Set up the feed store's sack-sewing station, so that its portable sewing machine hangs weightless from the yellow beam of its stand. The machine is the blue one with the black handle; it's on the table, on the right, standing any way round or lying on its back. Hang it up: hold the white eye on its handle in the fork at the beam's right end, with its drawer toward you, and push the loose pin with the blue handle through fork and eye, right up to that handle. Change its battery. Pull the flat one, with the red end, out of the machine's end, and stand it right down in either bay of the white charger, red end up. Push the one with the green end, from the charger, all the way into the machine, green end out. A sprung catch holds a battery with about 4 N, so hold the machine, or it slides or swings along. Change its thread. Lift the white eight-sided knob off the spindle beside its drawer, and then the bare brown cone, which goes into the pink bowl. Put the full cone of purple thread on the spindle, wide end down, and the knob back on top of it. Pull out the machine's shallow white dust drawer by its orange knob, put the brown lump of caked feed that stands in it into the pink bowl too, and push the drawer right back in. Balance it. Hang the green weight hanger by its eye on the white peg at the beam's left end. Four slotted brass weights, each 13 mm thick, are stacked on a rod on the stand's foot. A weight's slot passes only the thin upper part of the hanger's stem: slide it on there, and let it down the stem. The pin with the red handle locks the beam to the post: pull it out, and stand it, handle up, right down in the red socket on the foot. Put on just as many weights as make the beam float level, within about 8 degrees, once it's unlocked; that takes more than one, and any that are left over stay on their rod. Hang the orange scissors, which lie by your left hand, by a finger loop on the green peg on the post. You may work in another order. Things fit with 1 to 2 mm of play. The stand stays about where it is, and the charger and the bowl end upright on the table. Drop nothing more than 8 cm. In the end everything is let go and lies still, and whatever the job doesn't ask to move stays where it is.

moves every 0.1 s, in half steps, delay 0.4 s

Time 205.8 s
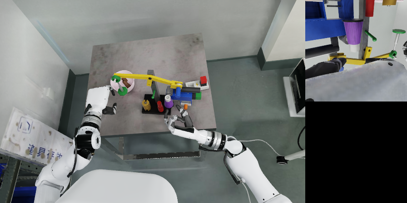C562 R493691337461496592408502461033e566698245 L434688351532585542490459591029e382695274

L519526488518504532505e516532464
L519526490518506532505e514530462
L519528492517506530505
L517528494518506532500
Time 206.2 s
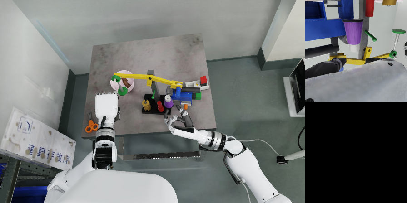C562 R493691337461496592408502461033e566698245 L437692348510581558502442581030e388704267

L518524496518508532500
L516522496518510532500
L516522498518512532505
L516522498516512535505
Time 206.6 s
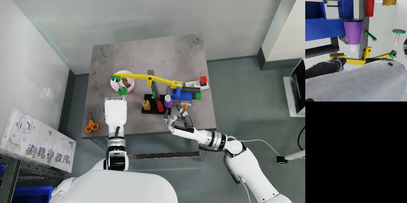C562 R493691337461496592408502461033e566698245 L441695347494572569520433571033e389708262

L514520501516514535505
L514518501516514533500
L512516503516514533500e479494494
L516516502516516533500
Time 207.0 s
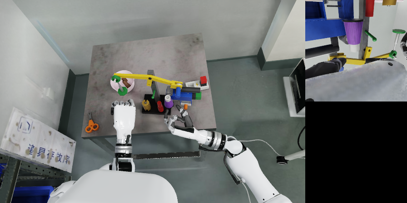C562 R493691337461496592408502461033e566698245 L445698347486561578538431561034e387708260

L514520502514518533500
L514518502512518533500
L513512505512518533500
L513512505514520533500
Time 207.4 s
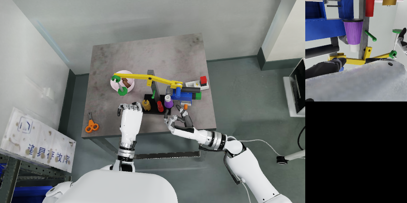C562 R493691337461496592408502461033e566698245 L449701347482547586560436548036e383706260

L513512505511520531500
L513514505509520531500
L513514505509522531500
L511514505510522533500
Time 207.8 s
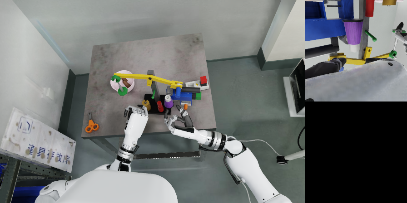C562 R493691337461496592408502461033e566698245 L453705347486534593581450531036e377702261

L509514505509522531500
L511512507507524529500
L509514507507522529500
L505510508507518525500e485478510
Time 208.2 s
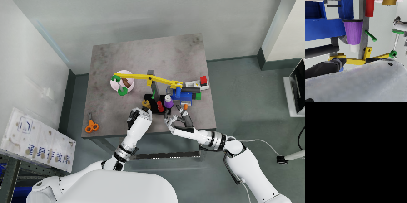C562 R493691337461496592408502461033e566698245 L457708347494525597594468514036e373697264

L503508506504514520500
L501504510502512516500
L501504514502512516500
L501506514504514518500
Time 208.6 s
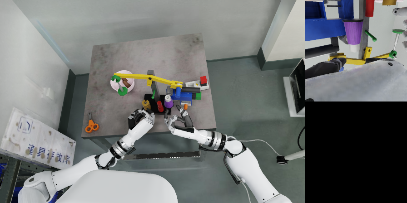C562 R493691337461496592408502461033e566698245 L459710348504521598599485499036e369692267

L501504510503510512500
L497502506
hold
hold
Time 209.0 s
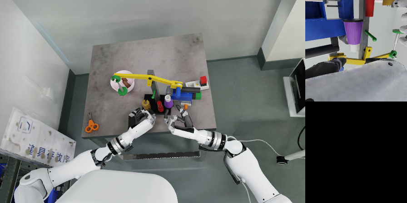C562 R493691337461496592408502461033e566698245 L461712349512520597599497488036e368688269

hold
hold
hold
hold
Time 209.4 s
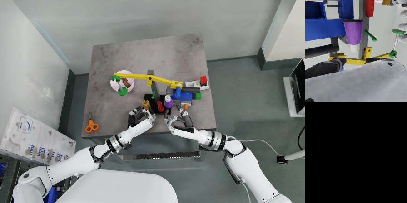C562 R493691337461496592408502461033e566698245 L461713350514519597599501486036e368687270

hold
L501500510
L504502518
L506500519
L507498511
L505498512
L505500512
L506500515
L506498515
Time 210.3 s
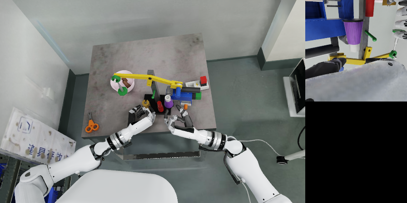C562 R493691337461496592408502461033e566698245 L461713353514520597599502486036e369687271

L505498510
L504496504500500500461
L504498502500500500461
L502498502500500500474
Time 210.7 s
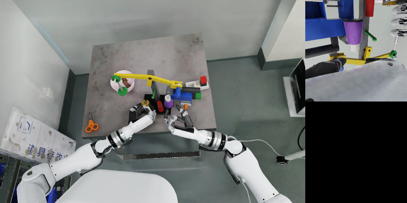C562 R493691337461496592408502461033e566698245 L461714356514520597599502486036e370687272

L502498500500500500474
L502498500500500498474
hold
hold
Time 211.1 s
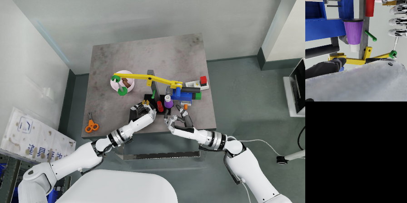C562 R493691337461496592408502461033e566698245 L462714356514520597599502485030e371687273

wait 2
L500488500
L500478500
L500472500
L500474500
L500480500
L496486502
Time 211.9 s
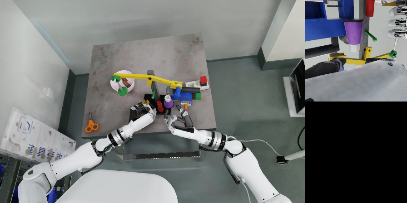C562 R493691337461496592408502461033e566698245 L462713356514520597599501486030e371687273

L496494502
L496496502
hold
hold
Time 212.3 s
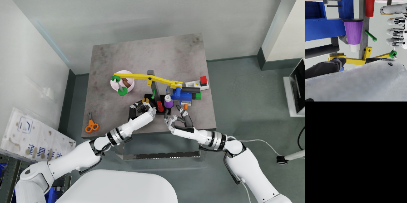C562 R493691337461496592408502461033e566698245 L462708356514520597599501485030e370685273

L492476497
L487454493500504502490
L463430488502512500490
L440418480502516500490
L418412489502520502490
L417410493502524502490
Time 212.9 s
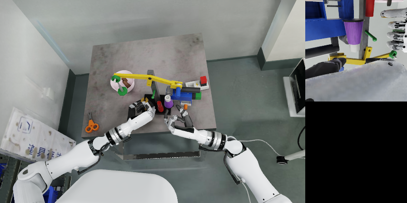C562 R493691337461496592408502461033e566698245 L461706356515520597599501485030e367683273

L416416507504518502490
L425426512504514502490
L452450519502510500490
L475468527
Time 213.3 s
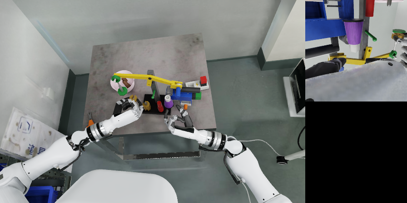C562 R493691337461496592408502461033e566698245 L451690352529521593596500470030e357671269

L492488517
L499494506
hold
hold
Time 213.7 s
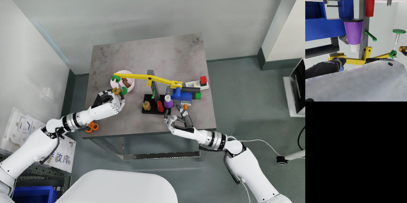C562 R493691337461496592408502461033e566698245 L438678355538520590592501461030e352662266

L505502508
L509502513
L512500519
L510500521
L509500523
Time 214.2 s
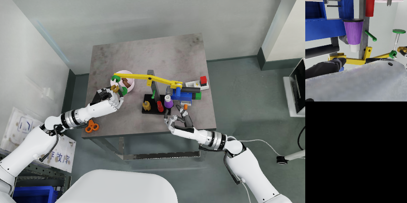C562 R493691337461496592408502461033e566698245 L438677356538520590592501461030e353663267

L509500523
L505508513
L504516504
L502522498
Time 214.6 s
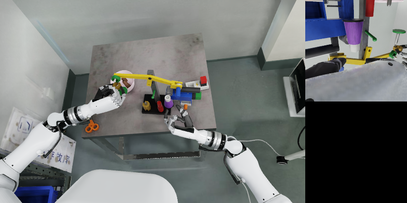C562 R493691337461496592408502461033e566698245 L440677359538520590592500461030e355664270

L500524498
L498528500
L500532498
L500532498
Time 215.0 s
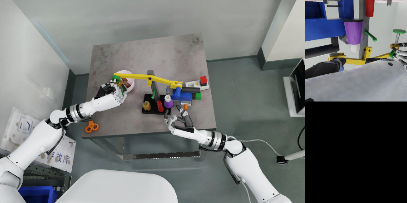C562 R493691337461496592408502461033e566698245 L441679362538519590592500461030e357665272

L500528498
L500522500
L502516498
L502514498
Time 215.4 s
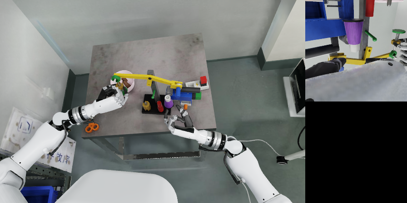C562 R493691337461496592408502461033e566698245 L441683362538519591592501461030e358667272

L500516498
L500518500
L500518500
L500512498
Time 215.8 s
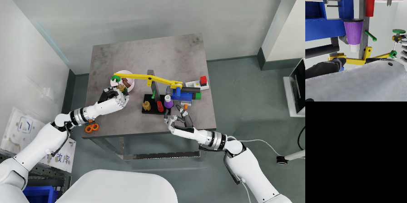C562 R493691337461496592408502461033e566698245 L441687362538519590592500461030e358669272

L500508498
L500504498
hold
hold
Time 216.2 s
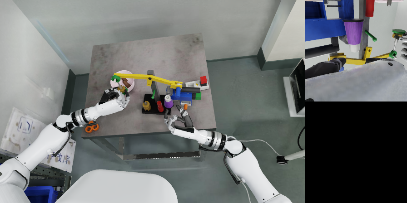C562 R493691337461496592408502461033e566698245 L441689362538519590592500461030e359670272

hold
hold
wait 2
L500500500500500502522
L500500500500500502522
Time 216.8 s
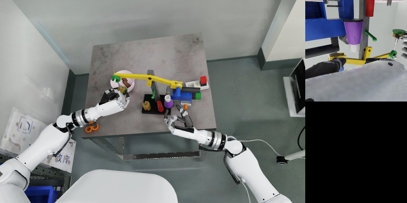C562 R493691337461496592408502461033e566698245 L441689362538519590592501461030e359670272

L500498500500500500518
L500500500500500500505
hold
hold
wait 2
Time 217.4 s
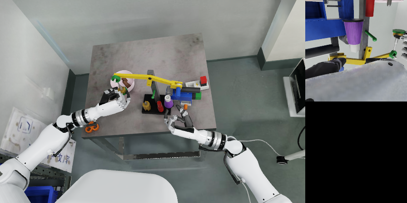C562 R493691337461496592408502461033e566698245 L441690362538520590592501461041e358670271

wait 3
L490496481
L482492462
L483500452500496500500
L491508453500494500500
L514532458500490500500
L533550468500488500500
L538548476498492500500
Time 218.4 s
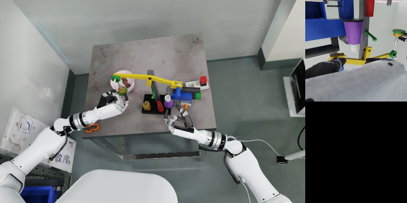C562 R493691337461496592408502461034e566698245 L439689357538519591592501461042e356669269

L542546483498492498496
L547550487498488500500
L556560482498490500500
L539540488498494498500
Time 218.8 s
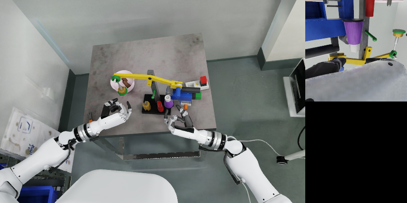C562 R493691337461496592408502461034e566698245 L443696350530519594595502469042e354671265

L533538492498494498500
L532536499500492500500
L536540496498494500500
L528530497498494500500
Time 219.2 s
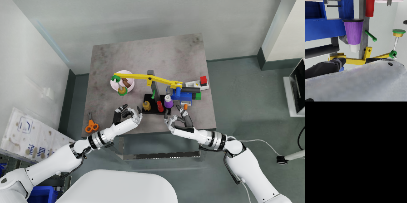C562 R493691337461496592408502461034e566698245 L451705348523519595597501476042e359678266

L522526498
L514518499500498498500
L511514505500496498500e514520497
L509510507
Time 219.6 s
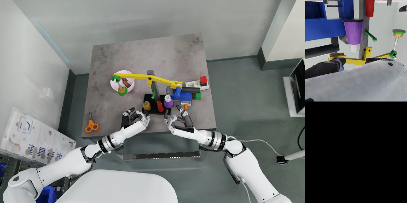C562 R493691337461496592408502461034e566698245 L456710348518519596598502481042e363683267

L509510509
L507510511500498500500
L509508511
L509506511500498500500
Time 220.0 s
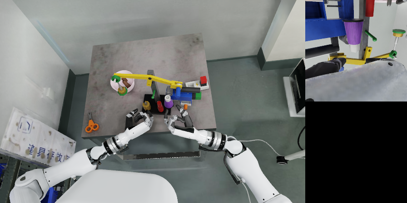C562 R493691337461496592408502461034e566698245 L459714348516519597599501484042e366687268

L507502505
L504500502
hold
hold
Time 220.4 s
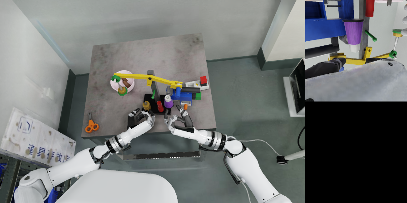C562 R493691337461496592408502461034e566698245 L460716350515520597599501485042e368689268

L503500512
L504502520
L504502520
L503500510
L503498510
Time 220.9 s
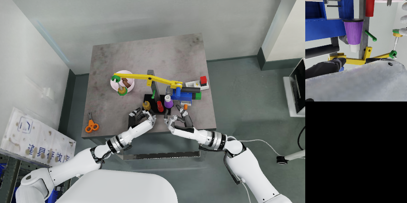C562 R493691337461496592408502461034e566698245 L461716351514520597599501485042e369689269

L503500514
L504500516
L504500516
L503498510
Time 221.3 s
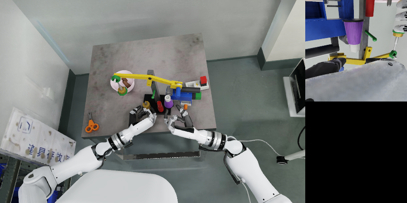C562 R493691337461496592408502461034e566698245 L461717354514520597599502485042e371690271

L502498504500500500460
L500498502500500500460
L500498500500500500474
L500498500500500500474
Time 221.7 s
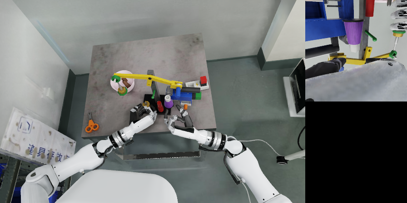C562 R493691337461496592408502461034e566698245 L462717356514520597599502485042e372690272

L500498500500500498474
hold
hold
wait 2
L500484500
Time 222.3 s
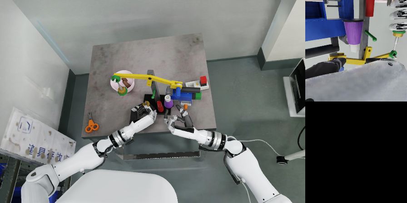C562 R493691337461496592408502461034e566698245 L462717356514520597599501485030e372690272

L500466500
L500454502
L500456502
L500470500
L500482500
L498494502
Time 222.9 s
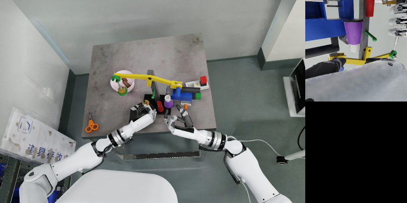C562 R493691337461496592408502461034e566698245 L462712356514520597599501485030e371688272

L498496502
hold
hold
hold
